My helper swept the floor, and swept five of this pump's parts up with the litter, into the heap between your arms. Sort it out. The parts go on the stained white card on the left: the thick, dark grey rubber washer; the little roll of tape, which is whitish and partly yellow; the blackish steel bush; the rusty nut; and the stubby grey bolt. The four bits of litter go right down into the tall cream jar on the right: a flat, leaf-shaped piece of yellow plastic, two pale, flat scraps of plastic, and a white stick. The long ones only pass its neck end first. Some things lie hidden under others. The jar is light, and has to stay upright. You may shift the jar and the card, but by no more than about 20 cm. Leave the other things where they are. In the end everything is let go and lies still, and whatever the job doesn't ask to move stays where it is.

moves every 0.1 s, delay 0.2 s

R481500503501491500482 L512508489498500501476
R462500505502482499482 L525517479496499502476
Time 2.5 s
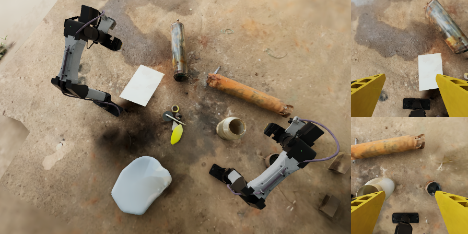C576 R620712285524589538584501446094 L415709411524587543586501449094

R436499509503470499491 L539525465494498503489
R420496510506463498500 L545526458495495503500
R419496510506462498500 L547528455495491503500
R426497508505464499500 L546530457495489503500
R445499507504473500500 L547531459495487503500
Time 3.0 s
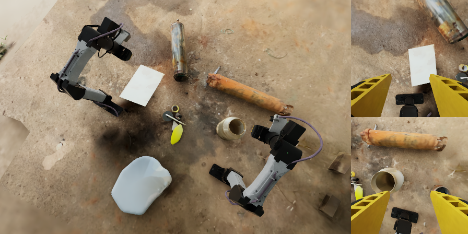C576 R596712289509588547598501480076 L433721395521593530581501442071

R459500505503480500500 L549534460494487504500
R477499503503488500500 L551537459493487505500
R488497501503494500500 L551537459493487504500
R495497500502497500500 L553536458493488503500
R496497500502497500500 L554534457493489503500
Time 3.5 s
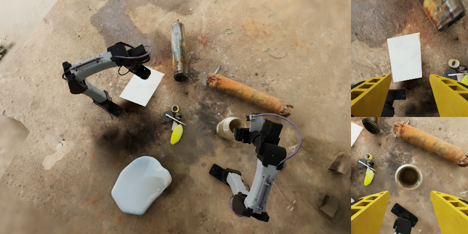C576 R581713291497587549600501505076 L453735377512597522583502445071

R496497500502497500500 L558531456493490502500
R496497500502497500500 L562528455492491500500
R496497500502498500500 L563528452491492499500
R497498500 L562530450490493499500
L558527453490494500500
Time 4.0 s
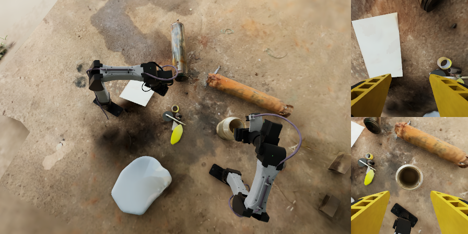C576 R581712291496587549600500507076 L475753358500599514586507450071

L553524456490494500500
L541517465492495499500
L529511472493496500500
L517503483495497499500
L511498490496497498500
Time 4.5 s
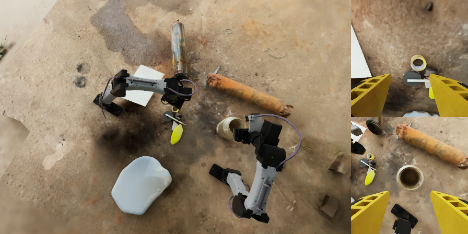C576 R580712291496586551600500507076 L495766342497600504588505453071

L507496494498498498500
L507496495
L506497496
L505497496
L504498496
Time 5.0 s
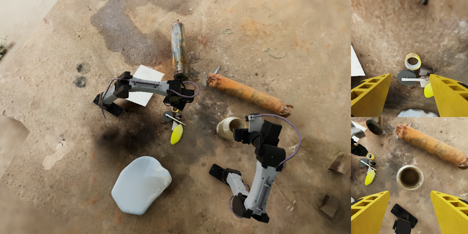C576 R580712291496586550600500508076 L498766339498600502590503456071

L502499496
L500501498
hold
hold
hold
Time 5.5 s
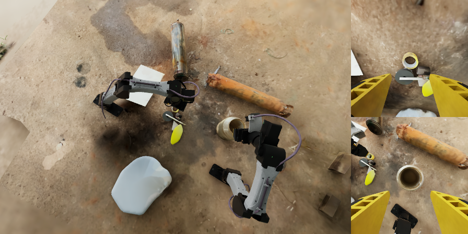C576 R580712291496586550600500508076 L499766338499600501590502456071

L498515499
L496529498500499501500
L492539498
L491539498500498503500
L493533499
L493529500
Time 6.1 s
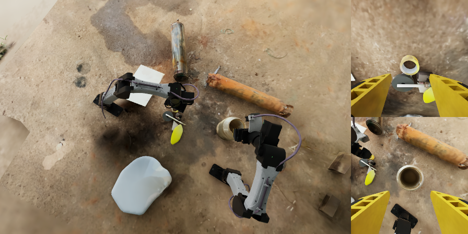C576 R580712291496586550600500508076 L498775338499600501590501456071

L495522500
L498518500
L498512500
L497509500
L498505500
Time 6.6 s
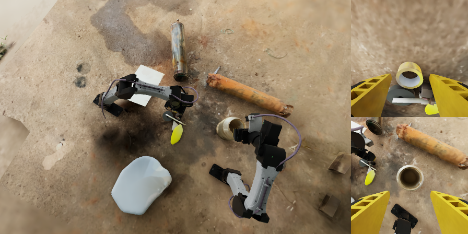C576 R580712291496586550600500508076 L498782338498600501590502457071

L498505500
L498505500
L498505500
L496504500
L497503500
L498502500
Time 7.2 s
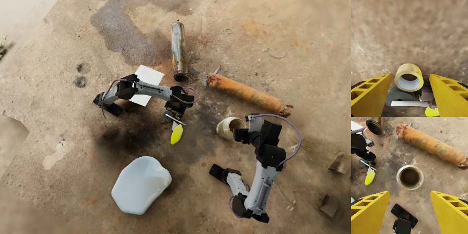C576 R580712291496586550600500508076 L498783338498600501590503457071

hold
hold
hold
hold
hold
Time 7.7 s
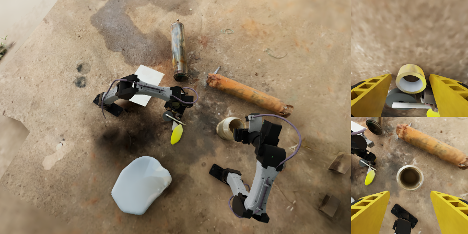C576 R580712291496586550600500508076 L497784338497600501590503457071

R485504509498495499484 L500500500500500499460
R469508517497491497484 L500500500500500500460
R452516528493487495492 L499499500500501500460
R445521533491486493500 L499499500500500500460
R441526534491486492500 L503487500500500500460
R441524534493486491500 L508475500500500500460
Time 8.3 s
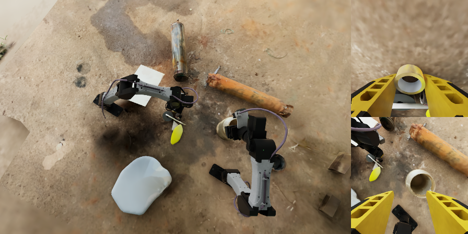C576 R566716297489589545597499526060 L498784338498600501590502457046

R441525531495485492500 L503452503
R441528530496484492500 L498436508500501495490
R441534525495483492500 L470445520500501495490
R440537523495482492500 L455449530499501490490
R440539522495481493500 L436463540499500491490
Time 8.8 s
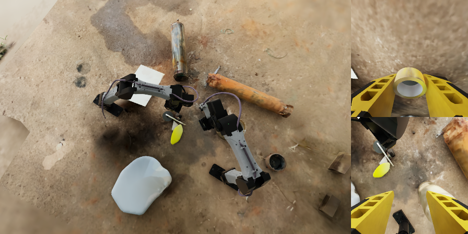C576 R537732309488595528585496552060 L493776338489599501590510457045

R439539523496480493500 L429478545500500493490
R438539523495479493500 L426488542500502496490
R436539523495478494500 L427491540500503496490
R440535522495479494500 L437499537501504495490
R445531521495480495500 L444508533501505495490
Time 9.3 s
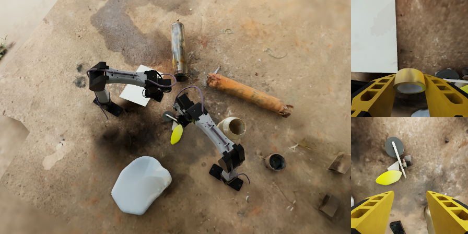C576 R508753317492599512566496575060 L459768355492600499592507460045

R457521519497484497500 L465516522501505496490
R467514516499488499500 L481519514501505497490
R482506510500492500500 L496510507501505496490
R491501506501495501500 L499501505501503497490
R496499503500497501500 L503495505502502496490
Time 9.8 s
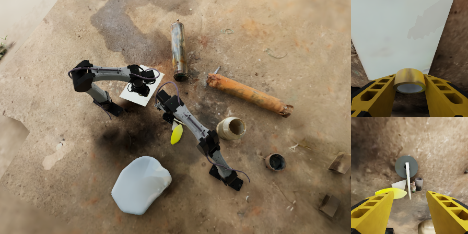C576 R492763323497600505551497586060 L444775362494600499591504458045

R498499502 L504494506502501496490
R498500502 L503494505502500496490
R498503502 L503494505502500496490
R499503501 L503494505501500497490
R500502501 L502496504
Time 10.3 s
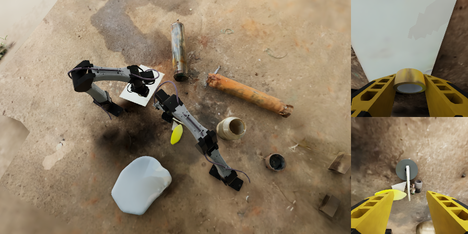C576 R490763324496600506549497587060 L443775362495600499590504457045

L501498502
L502498501
L502498501
L502498501
L502498501
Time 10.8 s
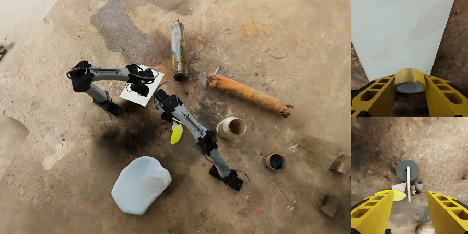C576 R490763324496600505548498588060 L444775363497600499590503457045

L502498501
L502498501
L502498501
L502499501
L502499501
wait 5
R498513498498500498471 L500511500
R497527497496499496471 L500522499
R498536497494499495487 L496526498
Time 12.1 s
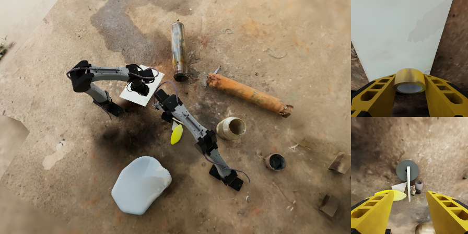C576 R490764324496600505548498588052 L444774364498600500590502457045

R499537497494499495500 L487530495498500506490
R498527498497499497500 L486524494498500507490
R497518500 L487518495498500506490
R496513501 L488514495498500506490
R498514498 L488513495498500505490
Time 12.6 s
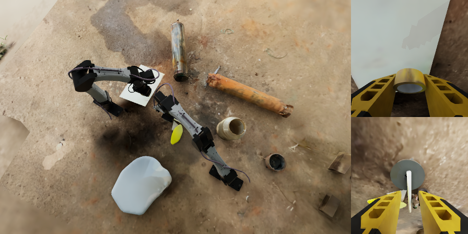C576 R490776324502600498548501588031 L447779365502600501590498457045

R499512497 L488513495498500505490
R499510497 L488513495498500505490
R499506497 L490510496499500505490
R498503498 L495506498
R499503498 L498502499
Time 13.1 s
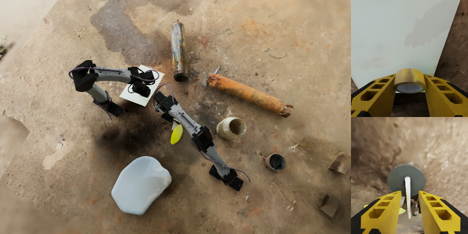C576 R489780324502600498548501588031 L444781364499600500590501457045

R499503497
R499503497
R500503497
R500501497
hold
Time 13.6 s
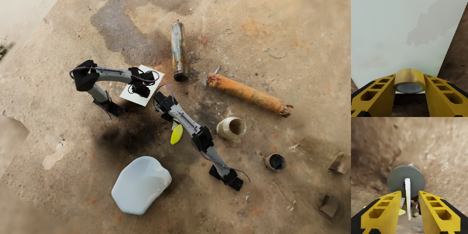C576 R489780324502600498548501588031 L444782364498600500590502457045

hold
R500498501
hold
R500498501
hold
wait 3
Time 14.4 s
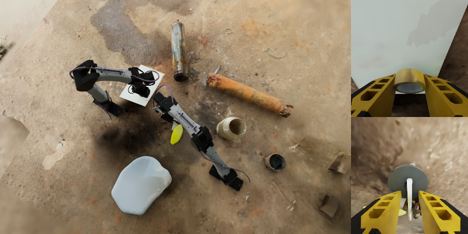C576 R489781324502600498547501588031 L444782364498600500590502457045

hold
R500498501500500500469 L500500500500500500540
R500498500500500500469 L500500500500500500540
R499498501501500500490 L500500500500500500537
R499498501501500501494 L500500500500500500507
R499498501500500500494
R500499500500500500494
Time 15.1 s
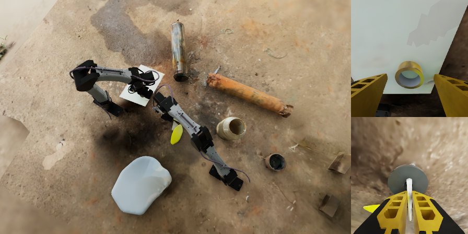C576 R489781324502600498547501588006 L444782364498600500590502457088

R499499502
R500502499
R501502499 L503493501
R501502499 L506485502
R497491502502500502494 L510475503500505499500
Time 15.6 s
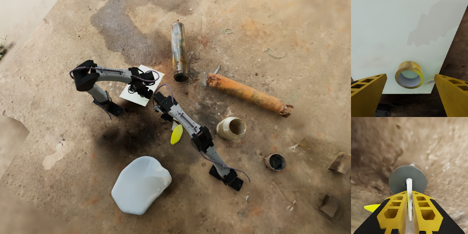C576 R489780324502600498547501588006 L444782364497600500590502457089

R494480506504500504494 L516467505501509496500
R498458505507500507494 L520458500501521495500
R500438505511500510494 L523451495501531494500
R518423498514502514494 L535453484501539492500
R530412496517504519494 L542459475501543491500
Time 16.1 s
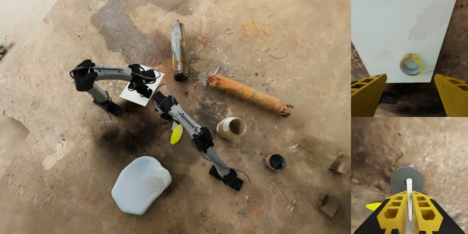C576 R488776325499600501547500588006 L444774363491600498585507449089

R547414490516506520494 L545472467500542493500
R557423489515507521494 L545484464500540496500
R561436486513507520494 L545491462499537498500
R559442483511506519494 L545491461499536498500
R556442482512505520494 L546491461499536497500
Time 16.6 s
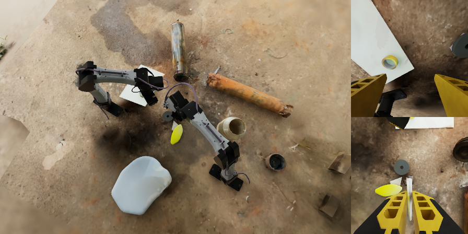C576 R502744323476593526554491584006 L459763350496600501549503413089

R554440483513504521494 L546492460499537497500
R554441482513504522494 L543497462499535497500
R554443481514503522494 L541501464499534497500
R556451479514503523494 L534503471499530498500
R558457478515502523494 L530504475499527498500
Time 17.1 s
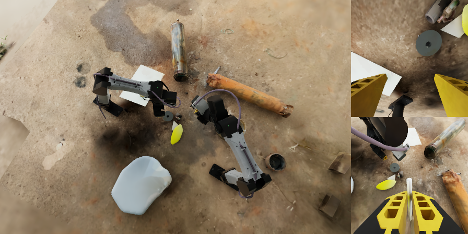C576 R528719318458577548566490574006 L476763334497600502507502400089

R560466476515500523494 L523502482499521497500
R561473475516499524494 L519501485499517497500
R554482476515496522494 L513497490499511497500
R545487477515494521494 L510495493499507497500
R528491481513492517494 L509494495499505497500
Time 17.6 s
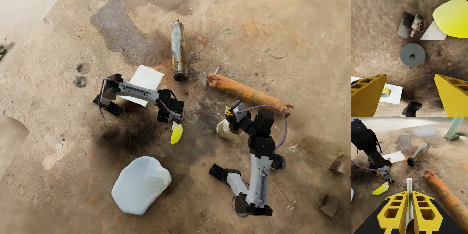C576 R561703312450551570580495560006 L483767326496600502480501402089

R517493484512491513494 L509494495499504497500
R503493489509491509494 L508494496499503497500
R498496493506493506494 L508495496499503497500
R495499495503495505494 L505496496499502498500
R497501496501497504494 L503498497
